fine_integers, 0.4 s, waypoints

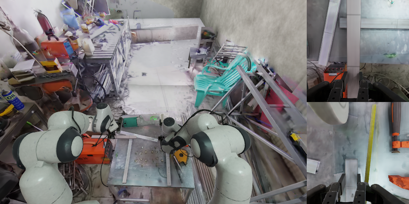R 545 -117 26, 17 -3 -98, 1 -100 3, 26. L 553 299 90, 0 0 -100, -100 0 0, 26. Camera -75 -44 1107, 70 3 -71, 2 -100 -2
54472,-11732,2640,31011,236,2722,2587,55293,29935,9026,22243,-22157,-60,2598

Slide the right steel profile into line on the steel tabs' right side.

55025,-11153,1859,31256,57,2616,3,55274,29947,9045,22245,-22167,-69,20
